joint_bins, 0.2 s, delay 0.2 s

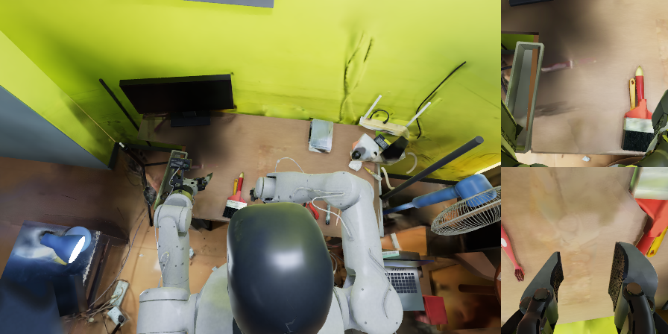R joints 7 -87 -49 -78 -92 -33 -1, 408 -11 71, 14 14 -98, 12 98 16, 43. L joints 89 -85 -92 -126 78 -7 -63, 458 233 284, 81 -14 -57, -16 -99 2, 121. Camera 79 26 1359, 34 0 -94, -4 -100 -1

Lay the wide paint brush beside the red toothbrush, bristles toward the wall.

123 123 133 136 134 125 132 91 128 128 128 128 128 128 128 255
